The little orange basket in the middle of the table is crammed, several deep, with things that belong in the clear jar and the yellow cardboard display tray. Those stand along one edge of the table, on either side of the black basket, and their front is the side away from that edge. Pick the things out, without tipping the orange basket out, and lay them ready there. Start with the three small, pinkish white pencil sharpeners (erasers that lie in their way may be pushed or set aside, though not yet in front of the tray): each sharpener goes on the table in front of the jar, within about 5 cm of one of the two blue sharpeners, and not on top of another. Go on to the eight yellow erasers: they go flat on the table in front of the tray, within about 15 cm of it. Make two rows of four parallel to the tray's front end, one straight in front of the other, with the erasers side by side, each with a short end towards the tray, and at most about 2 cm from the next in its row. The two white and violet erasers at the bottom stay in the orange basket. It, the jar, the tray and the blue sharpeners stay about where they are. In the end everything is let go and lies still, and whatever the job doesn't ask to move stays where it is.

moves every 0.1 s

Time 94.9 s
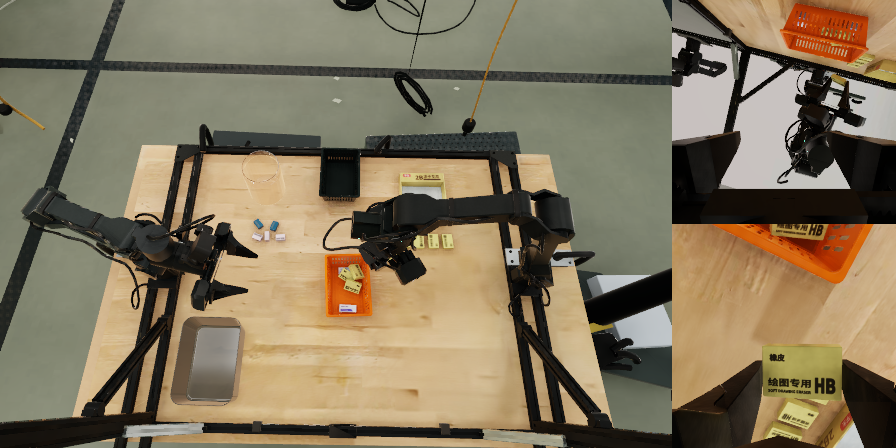C567 R538730332498600507456493590041 L460702309596521484510525596080

R541510513493514503490
R541512511494514503490
R541515508494514503490
R541516505494514503490
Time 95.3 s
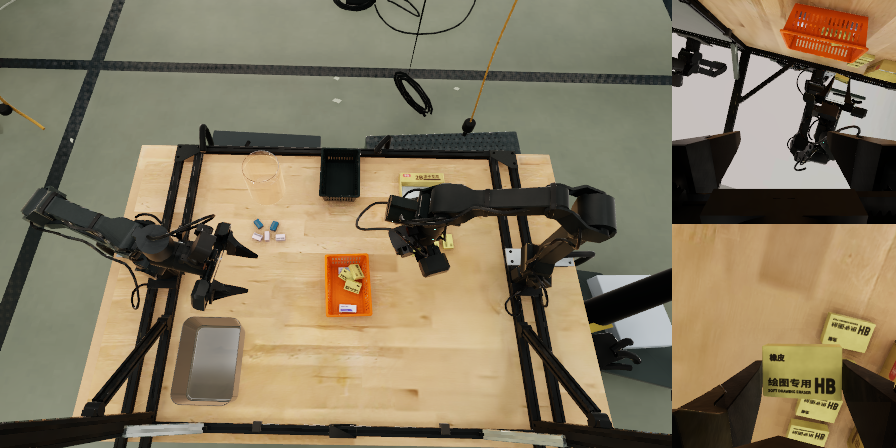C567 R555734336494600499475499597041 L460702309596521484510525596080

R539518502494513503490
R537518500494512503490
R533518498494511503490
R530518497495510503490
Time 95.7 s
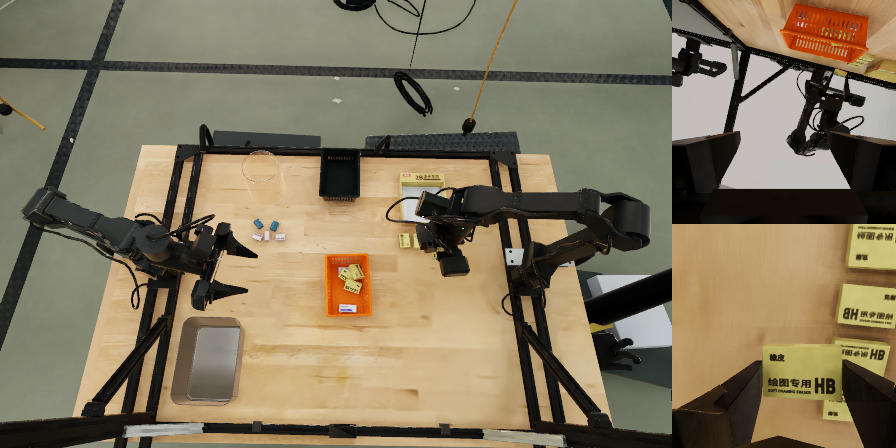C567 R568740336490599493490505599041 L460702309596521484510525596080

R526517496496509502490
R522515496497507502490
R517512496497506502490
R513509497498504501490
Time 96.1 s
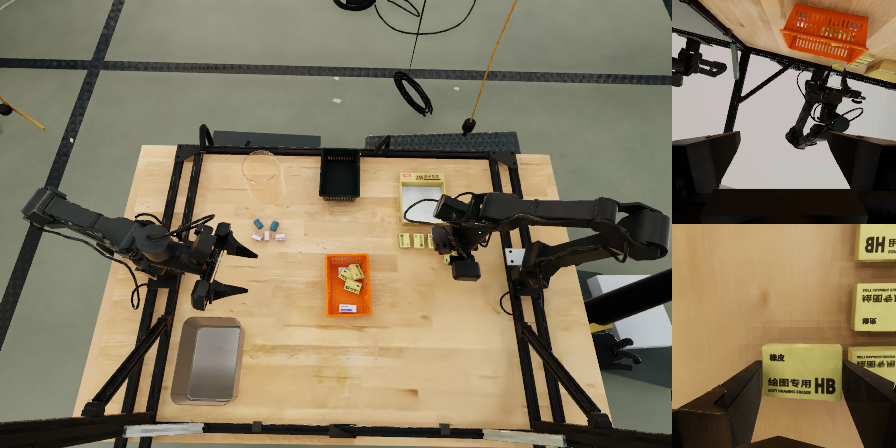C567 R578746334486598490501510599041 L460702309596521484510525596080

R508505498
R503502499
hold
hold
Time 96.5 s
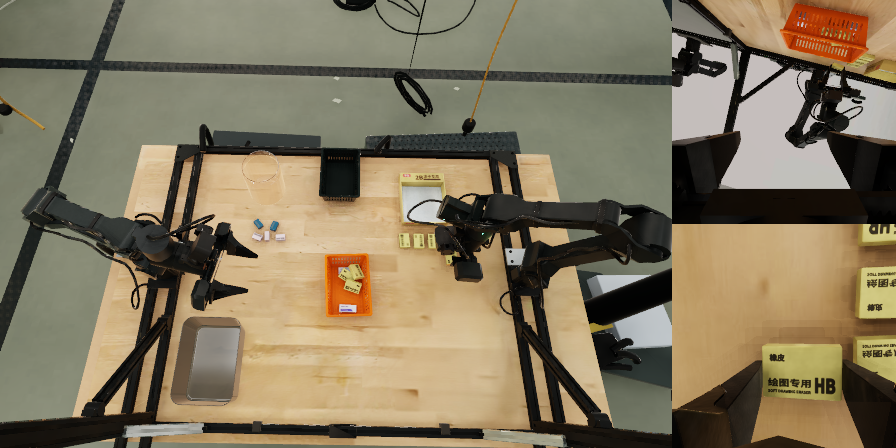C567 R579747334485598490502510599041 L460702309596521484510525596080

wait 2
R500504500
R500506500
R500508500
R499507500
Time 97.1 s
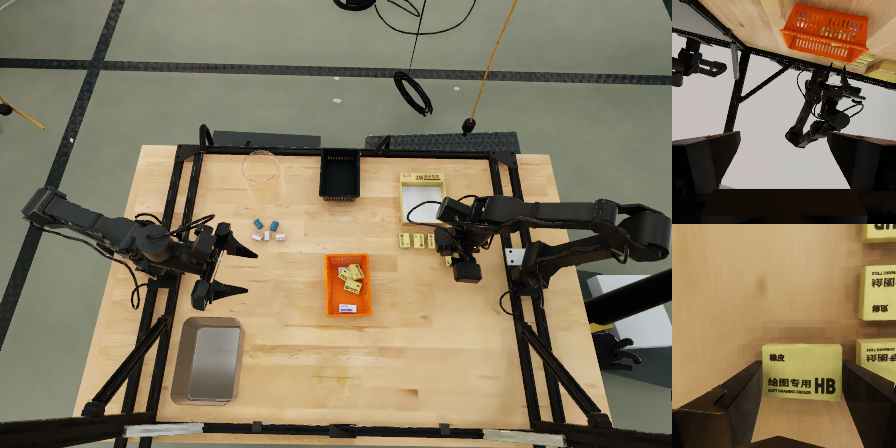C567 R579749334485598490502510599041 L460702309596521484510525596080

R500505500
R500503500500500500504
R500502500
R500501500500500500514
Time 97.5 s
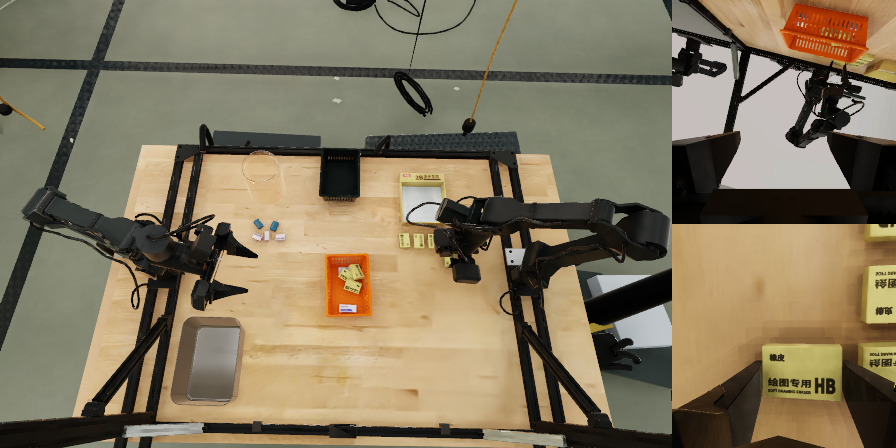C567 R579750334485598490502510599041 L460702309596521484510525596080

R500500499499500500505
R501494500
R502488501
R501487501
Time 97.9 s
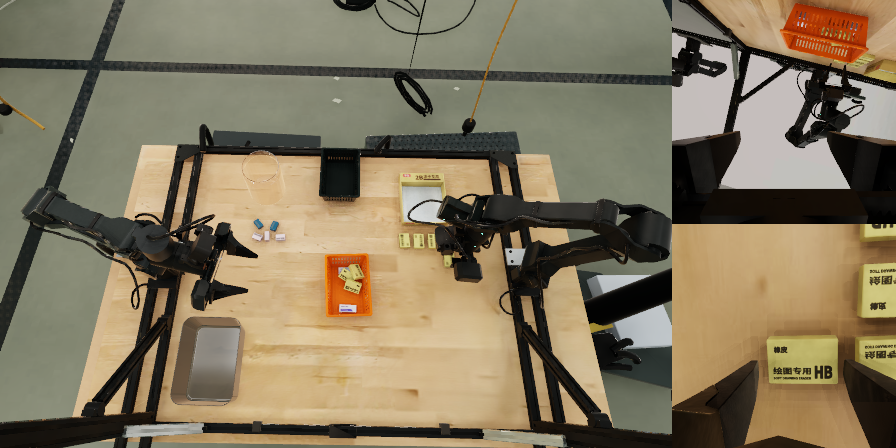C567 R579748334485598489503511599046 L460702309596521484510525596080

R502489500
R499493501
hold
hold
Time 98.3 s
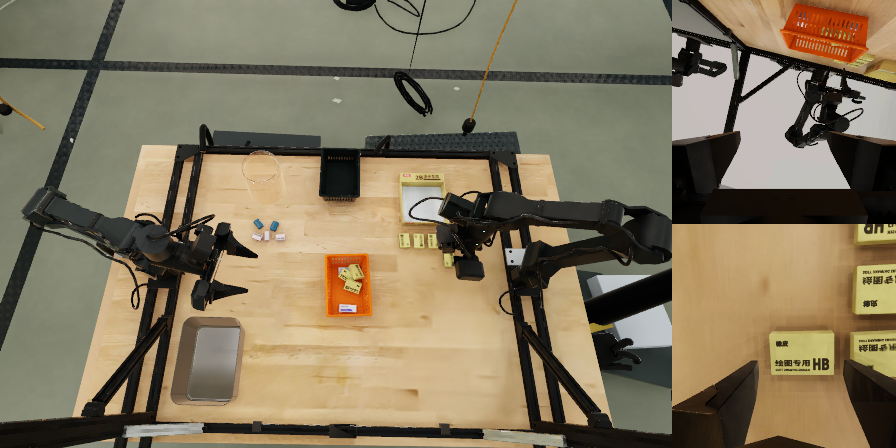C567 R580745334485598489503511599046 L460702309596521484510525596080

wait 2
R499499500
R495496501502498500500
R490493502503495499500
R484489503503492498500
R479486504504490498500
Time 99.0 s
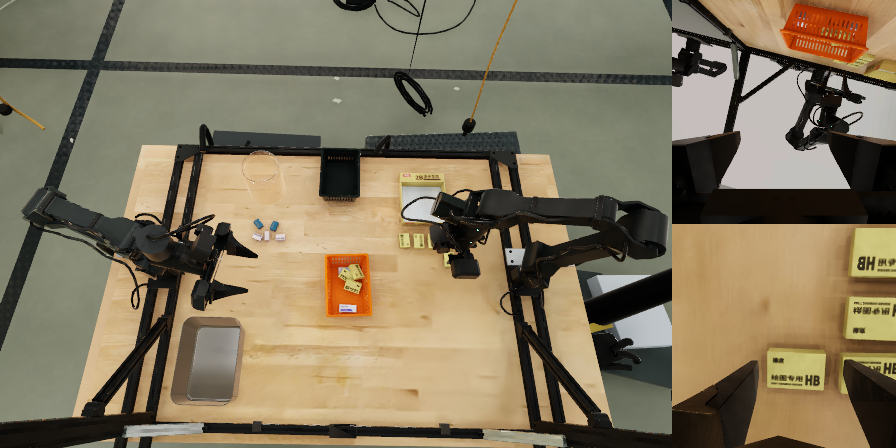C567 R576743335487599491497508600046 L460702309596521484510525596080

R474484504504487497500
R469483502505485497500
R466482501506484497500
R462482499507483496500
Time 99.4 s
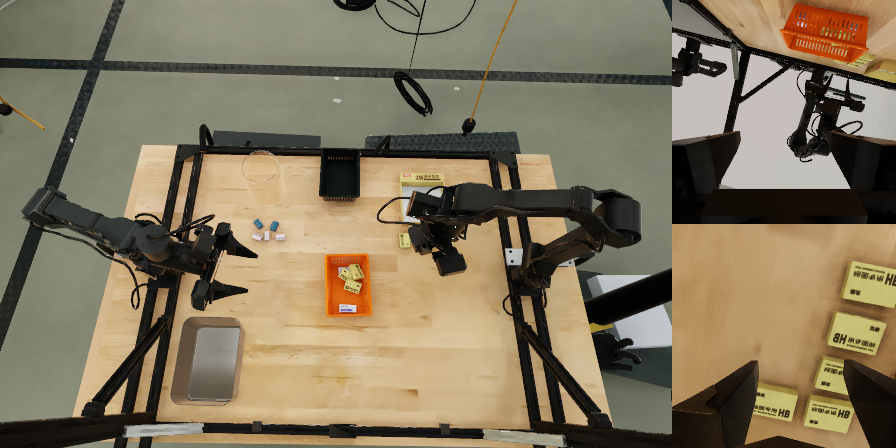C567 R562736336493600496474502597046 L460702309596521484510525596080

R459483497507481496500
R457485494507480496500
R457487491508479496500
R457490487508479496500
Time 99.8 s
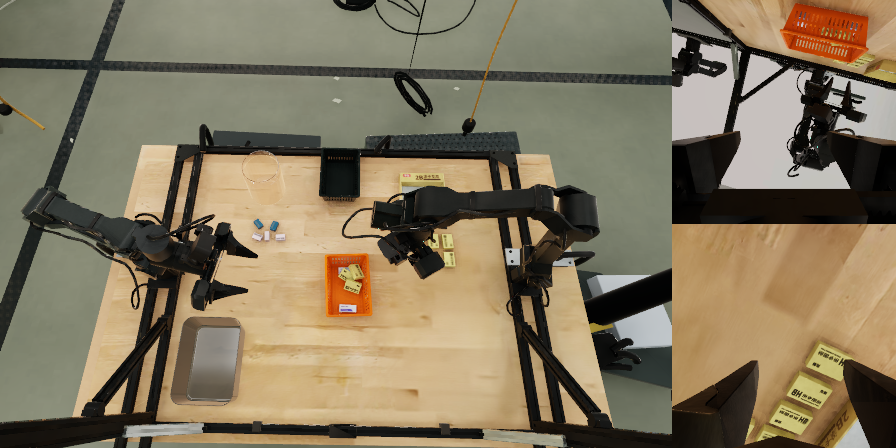C567 R546731334498600503451496587046 L460702309596521484510525596080

R458492484508479496500
R459495481507479496500
R462498479507480496500
R465500477507481496500
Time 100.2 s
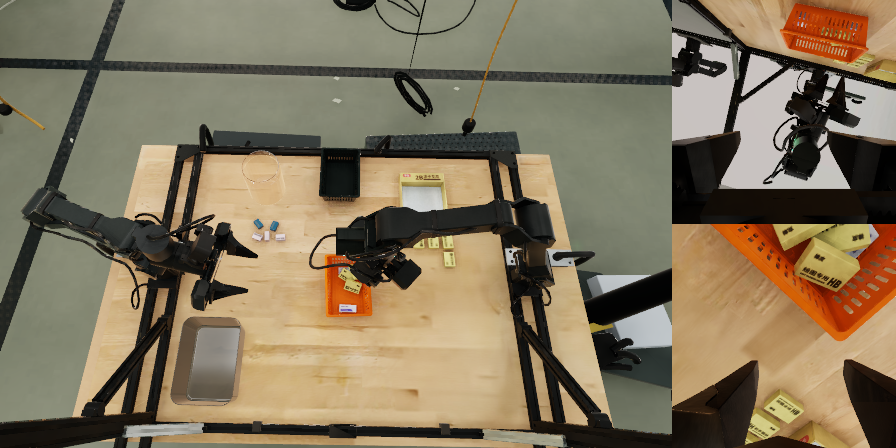C567 R528730326501599514425492566046 L460702309596521484510525596080

R469502476507481496500
R473503477507482496500
R477505477506484497500
R481505479506486497500
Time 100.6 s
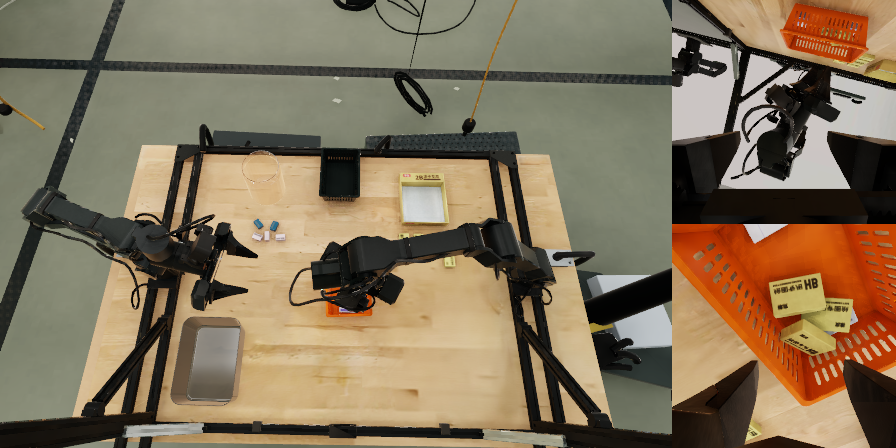C567 R517731317502597523411491545046 L460702309596521484510525596080

R486505481505488497500
R489504485504490498500
R493504489503493499500
R495502494502496499500
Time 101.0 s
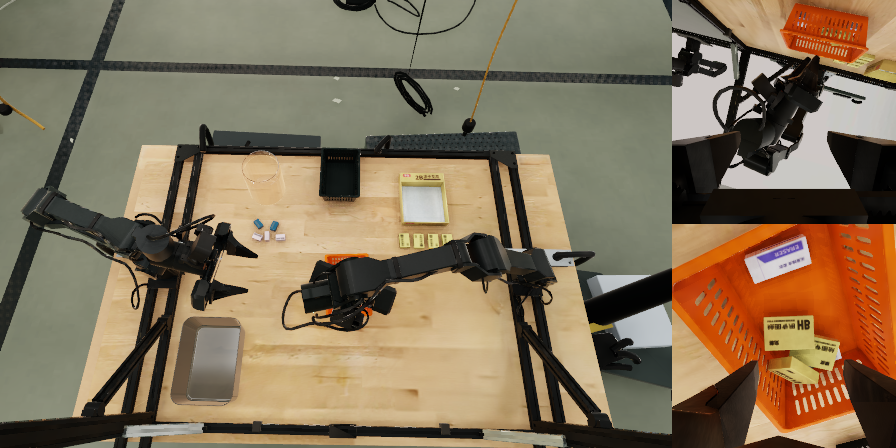C567 R513733311501596528406491533046 L460702309596521484510525596080

R498501498
hold
hold
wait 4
R501505501499500499505
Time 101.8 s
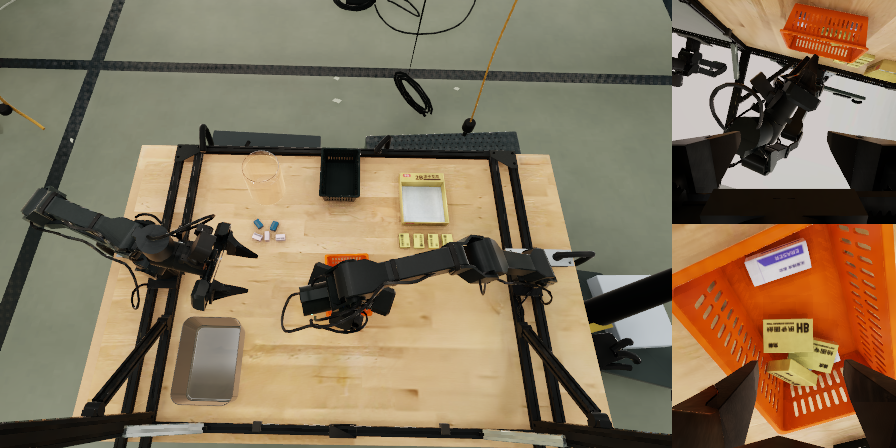C567 R513733311502596528406492532046 L460702309596521484510525596080

R501510503499499497505
R501514504499498494500
R501513504499498493500
R501512503500499496500
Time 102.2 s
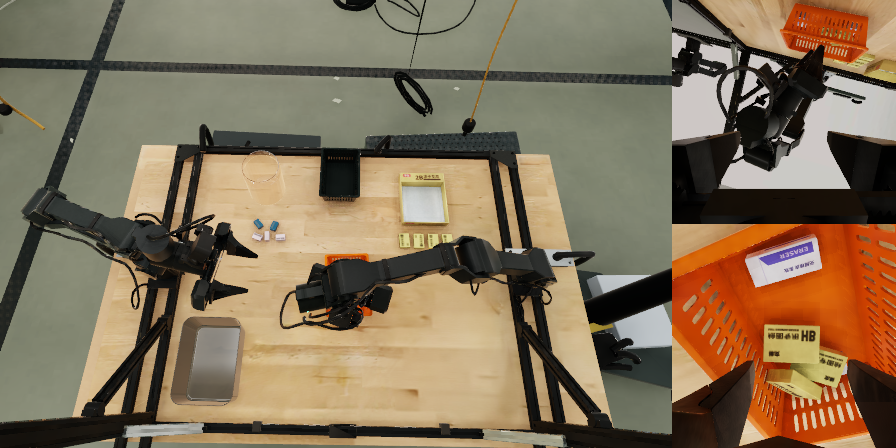C567 R513738312508596527405499530050 L460702309596521484510525596080

R502513503
R502514503500500497500
R501514504500500496500
R501512504
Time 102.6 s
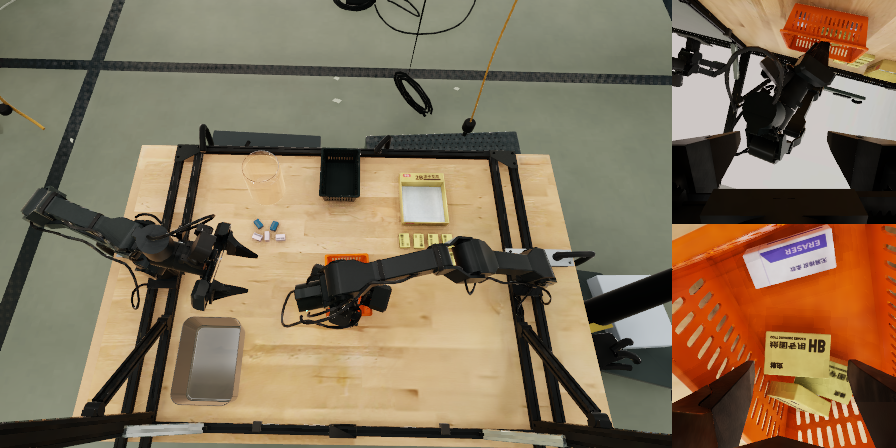C567 R514743314511596527405502530050 L460702309596521484510525596080

R502514504
R502512503
R501509503
R500505501
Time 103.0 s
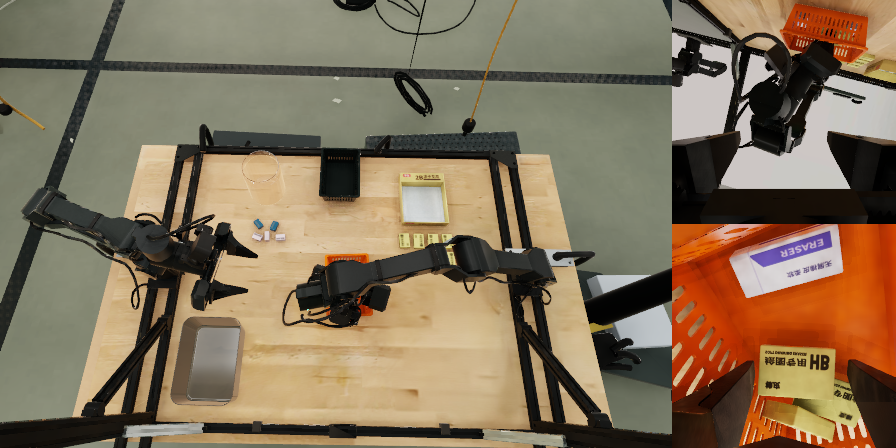C567 R514748315511596527405503530050 L460702309596521484510525596080

R501504501
R501501500500500499460
R501501500500500499460
R499500500500500500460
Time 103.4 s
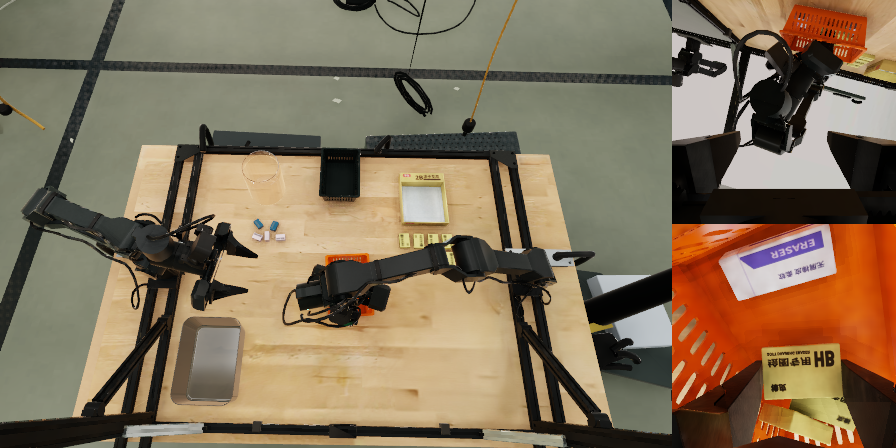C567 R514748315512596527405503530040 L460702309596521484510525596080

R501501500500500500461
R501500500500500500461
R501495500
R500488500
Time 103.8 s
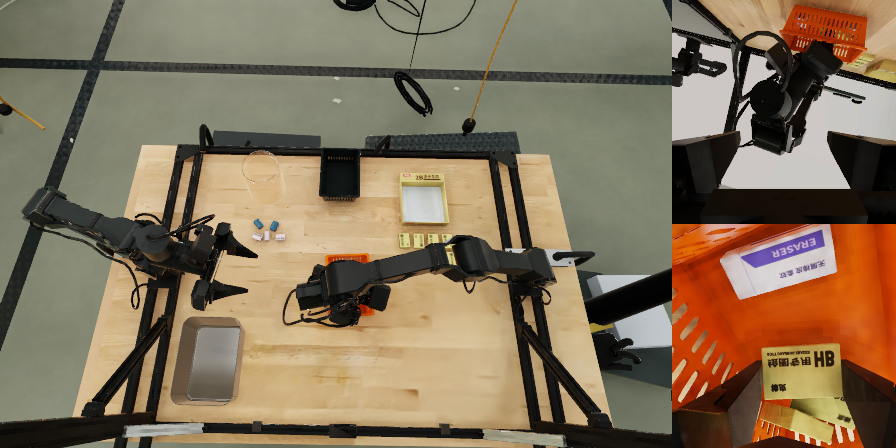C567 R514747315512596527405503530040 L460702309596521484510525596080

R500491500
R500490500
R501488500500500501490
R500485500
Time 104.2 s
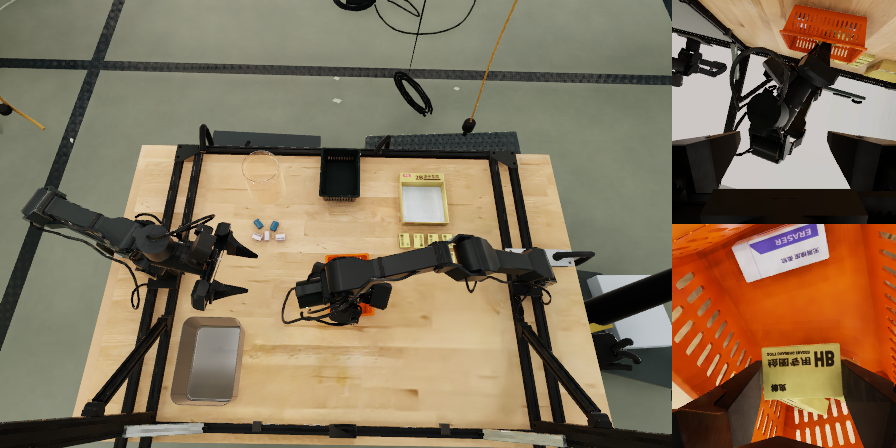C567 R514742315511596527405502530040 L460702309596521484510525596080

R501486500500500502490
R500487500
R501488500500500503490
R500486500500500504490
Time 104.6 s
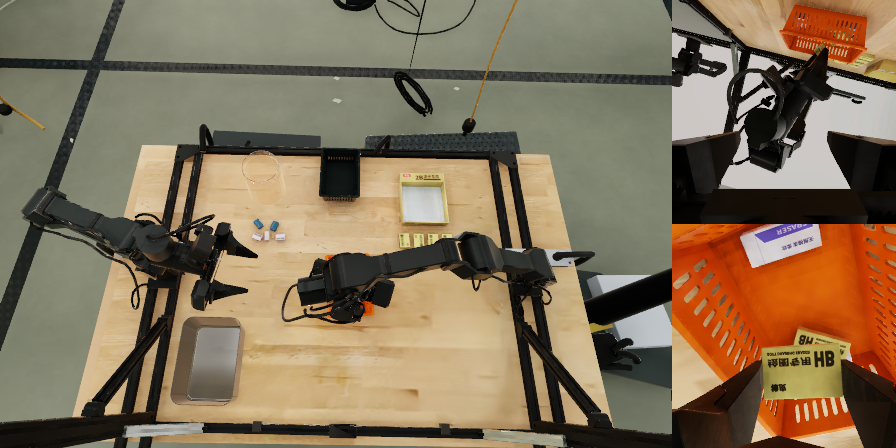C567 R514737315508596527405499530040 L460702309596521484510525596080

R502485500500500503490
R500485500499500504490
R500489500499500503490
R501496500
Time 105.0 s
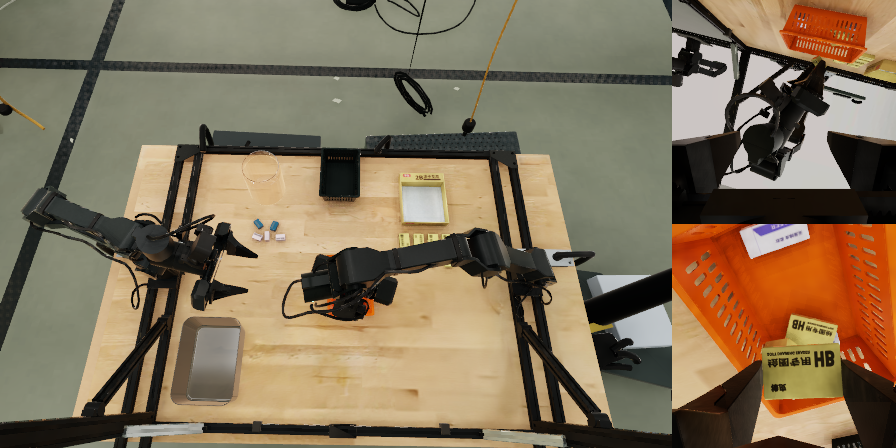C567 R514732315503596527405495530040 L460702309596521484510525596080

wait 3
R501500501500501500490
R502499502499503501490
R505499506498506502490
R508498510497509503490
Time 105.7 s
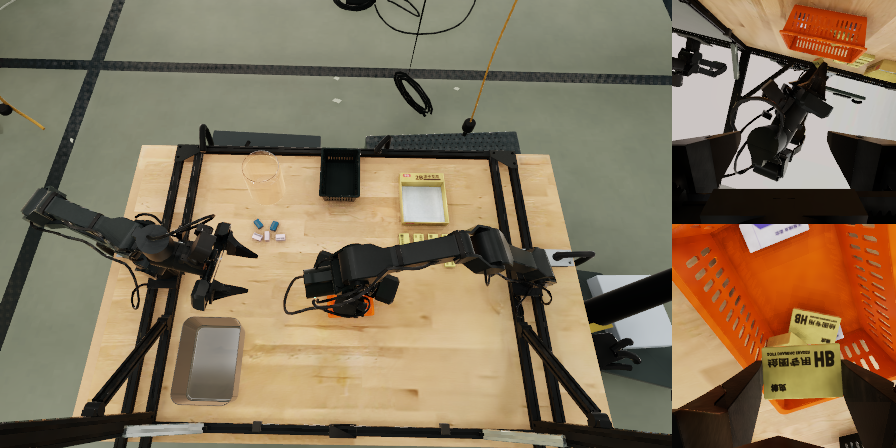C567 R516732317503597525407494535040 L460702309596521484510525596080

R510499512496511504490
R513499514495514504490
R517500516495516504490
R519500517494518506490
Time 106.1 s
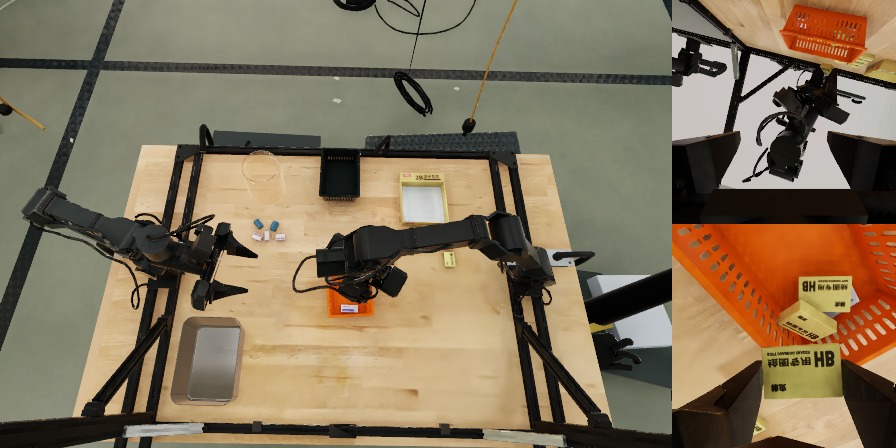C567 R521731323501598519416491554040 L460702309596521484510525596080

R523501517493519506490
R526503518493520506490
R529505517493521506490
R532507515493522507490
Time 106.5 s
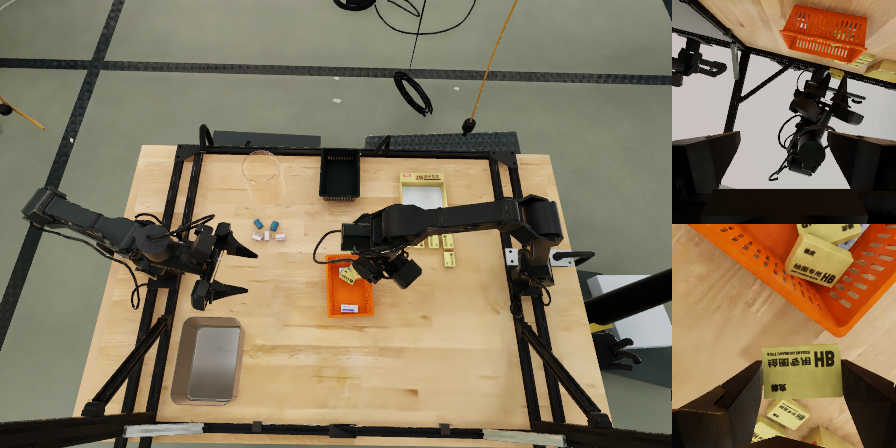C567 R532732329496599510436490576040 L460702309596521484510525596080

R534509514492523507490
R535511512492522506490
R536513510492522506490
R536515508492521506490
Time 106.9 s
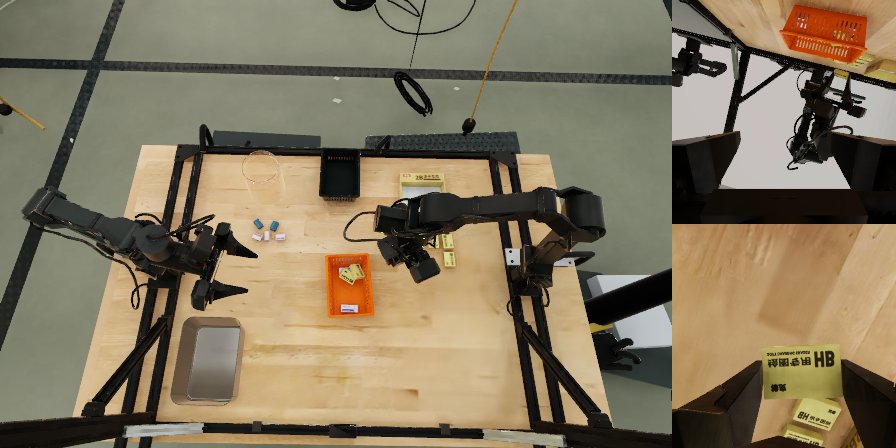C567 R545735334490599504459493591040 L460702309596521484510525596080

R536516505492520506490
R534517503492519506490
R532517502493518505490
R529517500493516504490
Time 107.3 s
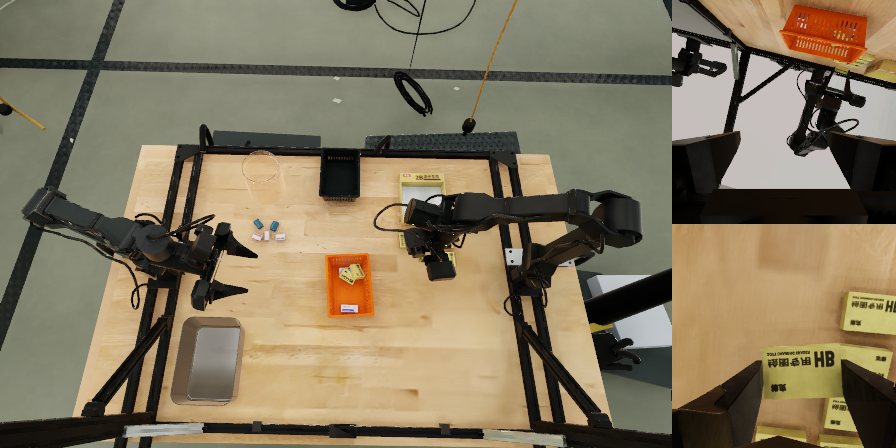C567 R558741335482598498486500599040 L460702309596521484510525596080

R526516499494514504490
R522514498495512503490
R517512498496510503490
R512509498497507502490
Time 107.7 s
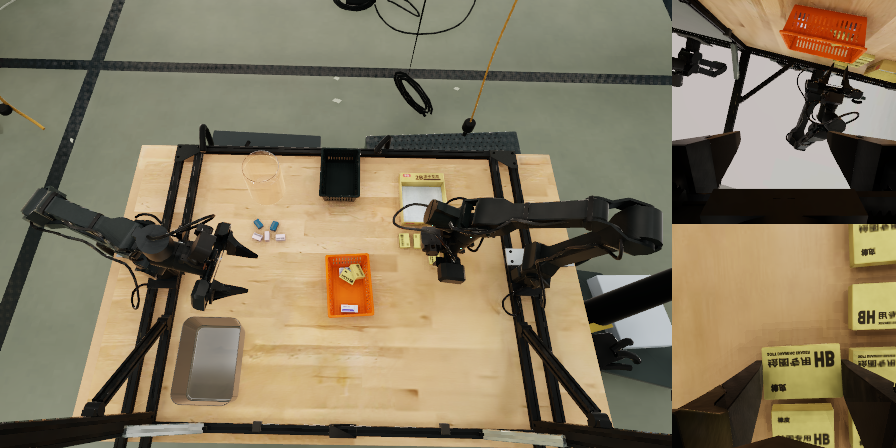C567 R568746334476597495504506600040 L460702309596521484510525596080

R507505498498504501490
R503502499
hold
hold
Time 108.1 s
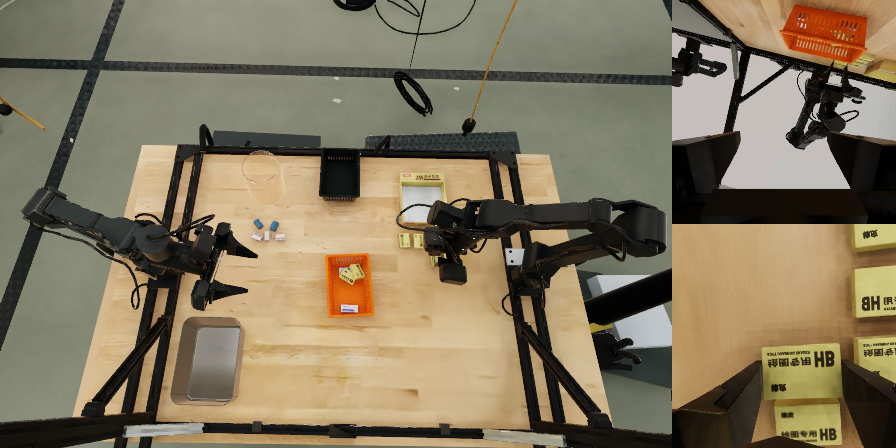C567 R569747334475597494507508599040 L460702309596521484510525596080

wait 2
R500503500
R500507500
R500508500
R500507500
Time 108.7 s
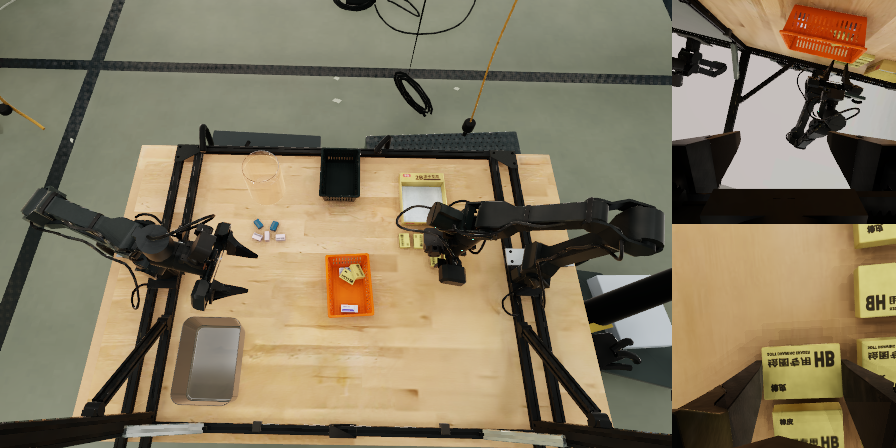C567 R569749334475597494507507599040 L460702309596521484510525596080

R500505500
R500503500500500500505
R500502500
R500501500500500500514
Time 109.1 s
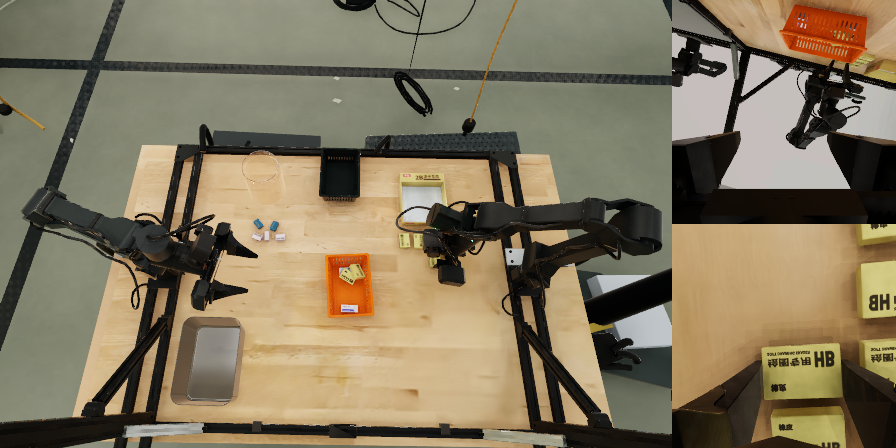C567 R569750334475597494507507599042 L460702309596521484510525596080

R500501500500500500506
R502495500
R504489500
R503487501500500500504
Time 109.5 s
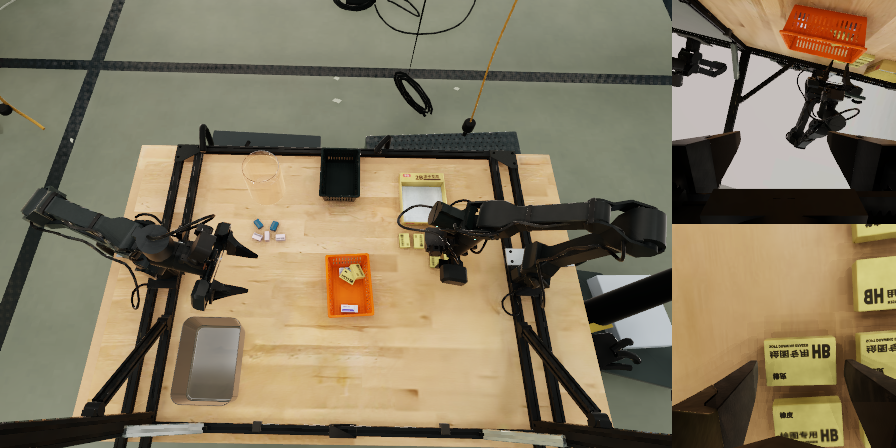C567 R570749334475597494507508599046 L460702309596521484510525596080

R501489501
R500494500
R500498500
hold
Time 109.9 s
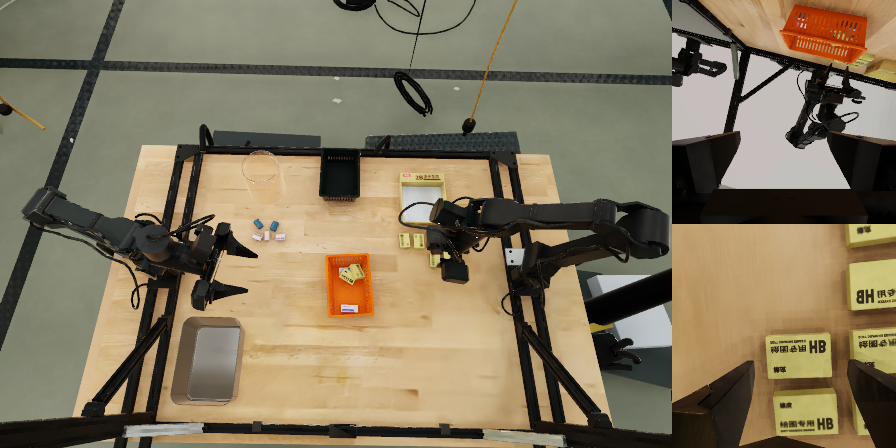C567 R570746334475597494507508599050 L460702309596521484510525596080

hold
R498499500
R494496500500498499500
R489492501501497498500
R482488502501497498500
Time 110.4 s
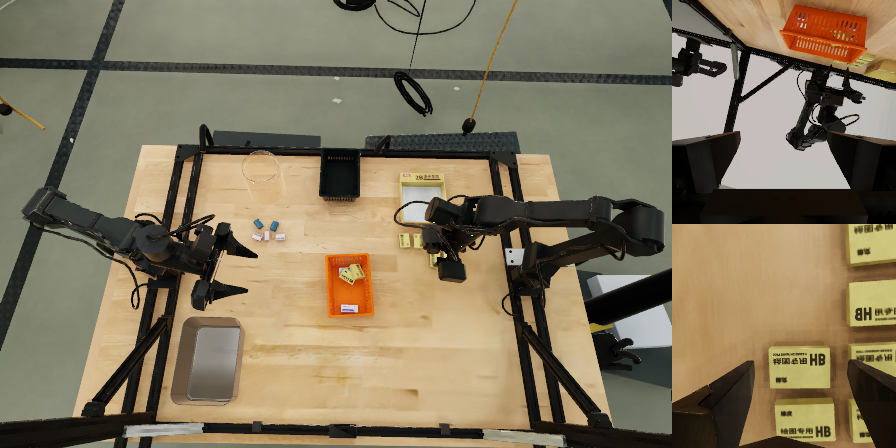C567 R567744334477597494505507600050 L460702309596521484510525596080

R477485502501496497500
R472483501502495496500
R469483500503494495500
R466483499503493495500
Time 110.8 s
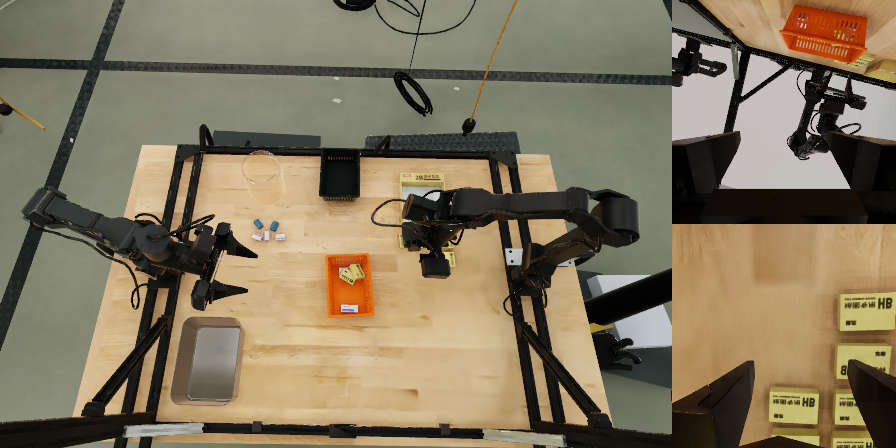C567 R555737335483598495498505600050 L460702309596521484510525596080

R463484498503493495500
R461485496503492495500
R461488494503492495500
R461491492503492494500
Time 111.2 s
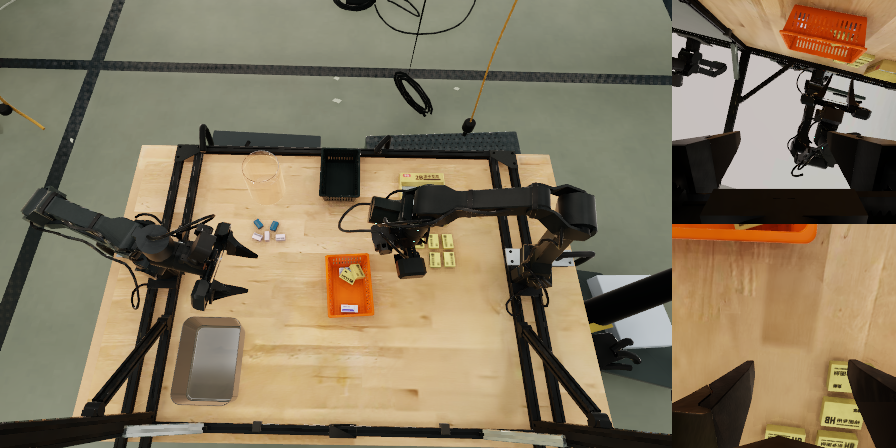C567 R540732333491600497487502599050 L460702309596521484510525596080

R463493490503492494500
R465495489503492495500
R468499488503492495500
R472501488503493495500
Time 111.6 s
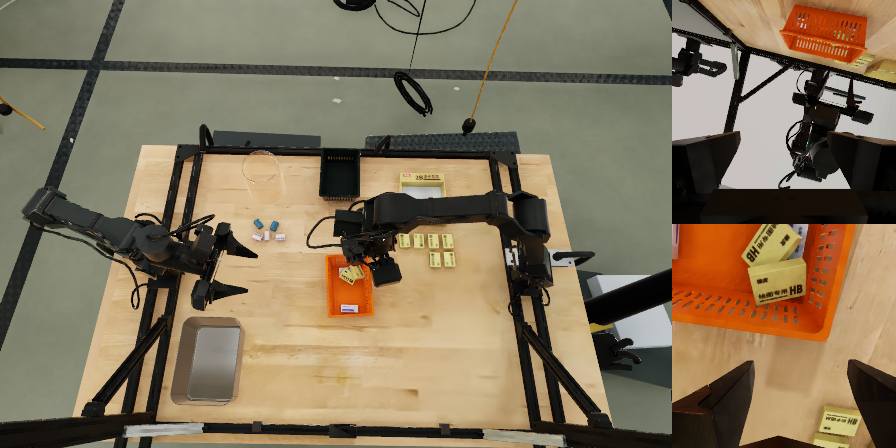C567 R526732329498600500476499597050 L460702309596521484510525596080

R475502487503494496500
R479503487503494496500
R483504489503494497500
R488504491502495497500
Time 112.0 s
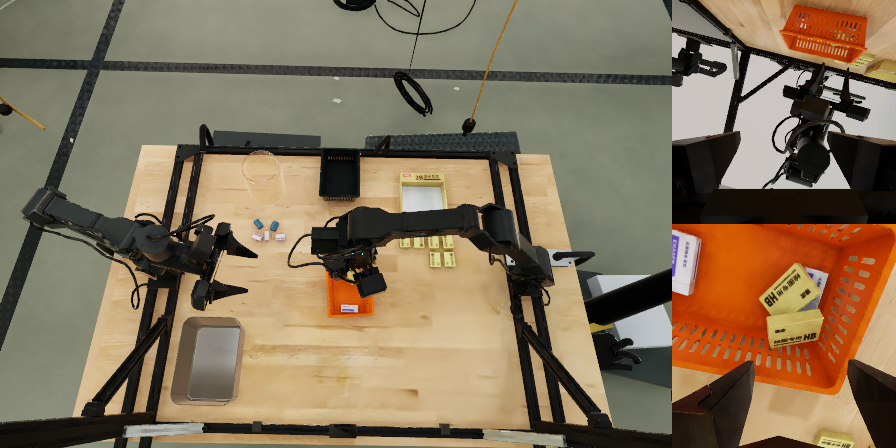C567 R518733324503600504468497595050 L460702309596521484510525596080

R491504494501497498500
R495503496
R498501499
hold
